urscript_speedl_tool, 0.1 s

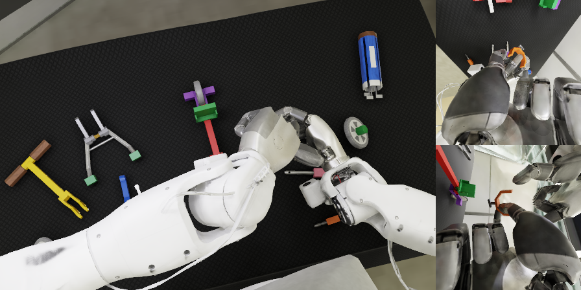R 93 776 241, -99 -1 17, -15 -42 -90, 1, tips -36 -92 189, -36 -100 190, -20 -77 100, 0 -78 94, 18 -84 82. L 88 747 211, -8 92 39, 52 -30 80, 63, tips -51 61 197, -50 135 198, -22 77 101, -3 78 96, 16 84 85. Camera 940, 0 97 26, 100 0 0

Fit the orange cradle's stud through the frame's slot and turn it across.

speedl(in_tool([0.000, 0.000, 0.000, 0.00, 0.00, 0.00]), a=5) # right
rq_move(255) # right
set_thumb([0.000, 0.000, 0.000]) # right
set_index([0.000, 0.000, 0.000]) # right
set_middle([0.000, 0.000, 0.000]) # right
set_ring([0.000, 0.000, 0.000]) # right
set_little([0.000, 0.000, 0.000]) # right
speedl(in_tool([0.004, 0.002, 0.010, 0.00, 0.00, 0.00]), a=5) # left
rq_move(81) # left
set_thumb([0.000, 0.000, 0.000]) # left
set_index([0.000, 0.000, 0.000]) # left
set_middle([0.000, 0.000, 0.000]) # left
set_ring([0.000, 0.000, 0.000]) # left
set_little([0.000, 0.000, 0.000]) # left
